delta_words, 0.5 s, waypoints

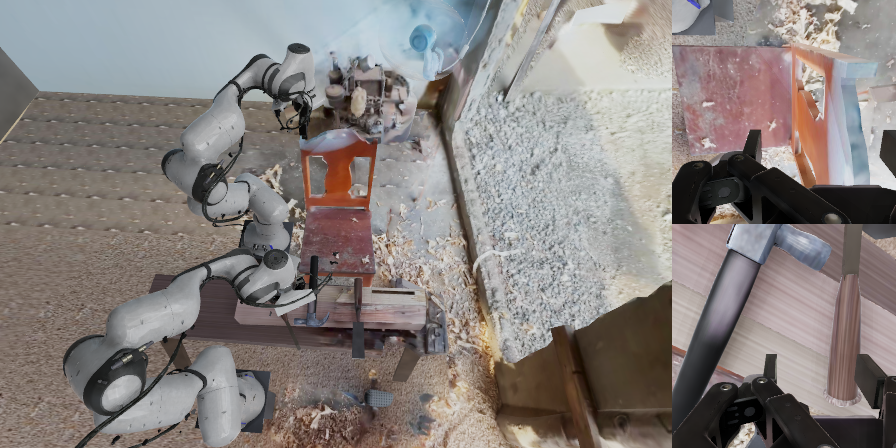R -177 1206 399, -2 100 1, -90 -2 -43, 63. L -118 951 988, -1 100 3, 7 -3 100, 88. Camera 1391, 0 86 51, 100 0 0

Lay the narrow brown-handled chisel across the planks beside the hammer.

R left 30 down 7 near 14 ccw 3 tipright 1 close 1 L right 0 tipaway 1 open 1
